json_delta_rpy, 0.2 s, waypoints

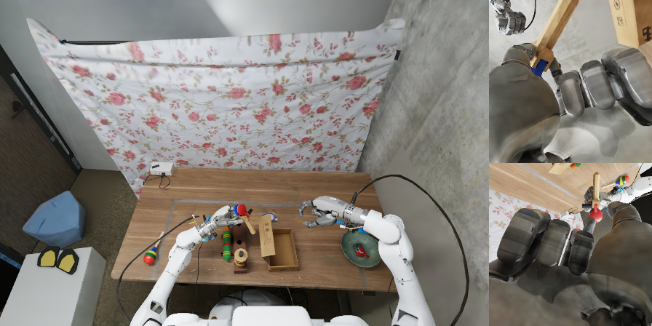R 387 -161 470, -9 58 -81, -97 -23 -6, 23, tips -57 -145 233, -53 -175 233, -29 -144 135, -8 -146 131, 11 -151 124. L 471 59 330, -43 -88 18, 86 -46 -23, 19, tips -65 151 222, -66 180 222, -32 151 125, -12 153 123, 9 160 116. Camera -103 62 1332, 67 0 -75, 0 -100 0

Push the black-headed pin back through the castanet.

{"right": {"position": {"x": -0.6, "y": 0.6, "z": 1.1}, "rotation": {"roll": 0.0, "pitch": -0.3, "yaw": 0.0}, "grip": 0.26, "index": {"index_x": 0.3, "index_y": 0.7, "index_z": -0.2}, "middle": {"middle_x": 0.0, "middle_y": -0.1, "middle_z": -0.1}, "ring": {"ring_x": 0.0, "ring_y": 0.1, "ring_z": 0.1}}, "left": {"position": {"x": 24.6, "y": 11.4, "z": -26.8}, "rotation": {"roll": 6.3, "pitch": -3.7, "yaw": 6.3}, "grip": 0.00, "thumb": {"thumb_x": -0.2, "thumb_y": -0.5, "thumb_z": 0.2}, "index": {"index_x": 0.2, "index_y": -0.4, "index_z": -0.1}, "middle": {"middle_x": 0.0, "middle_y": 0.0, "middle_z": -0.1}}}
